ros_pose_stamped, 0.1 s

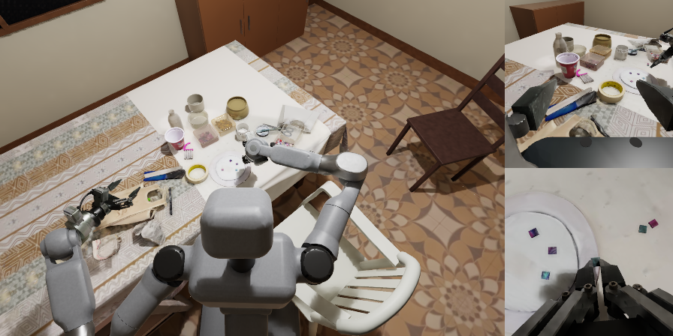R 558 4 48, 40 14 -91, 33 -94 0, 9. L 301 452 265, 89 -38 -27, -38 -92 4, 88. Camera -186 -44 1168, 53 3 -85, 3 -100 -1
right_pose: {position: {x: 0.5580, y: 0.0044, z: 0.0481}, orientation: {x: -0.962, y: -0.164, z: -0.214, w: 0.035}}
right_gripper: {position: 0.0094}
left_pose: {position: {x: 0.3015, y: 0.4522, z: 0.2654}, orientation: {x: 0.785, y: -0.145, z: 0.588, w: 0.131}}
left_gripper: {position: 0.0882}

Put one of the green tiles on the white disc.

right_pose: {position: {x: 0.5605, y: 0.0378, z: 0.0521}, orientation: {x: -0.940, y: -0.263, z: -0.207, w: 0.060}}
right_gripper: {position: 0.0038}
